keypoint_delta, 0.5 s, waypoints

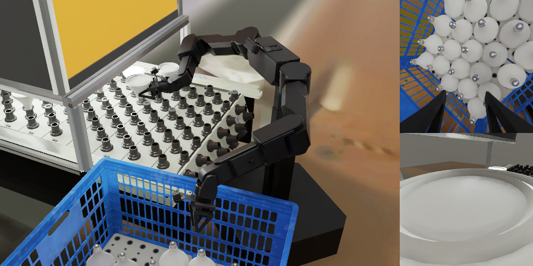R -288 978 1784, -96 11 -27, -27 0 96, 67. L -10 1045 981, -23 88 -42, -22 37 90, 49. Camera 1156, 0 56 83, 100 0 0

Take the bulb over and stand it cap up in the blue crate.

R496430420531499465503499445 L465483538507463401470397437
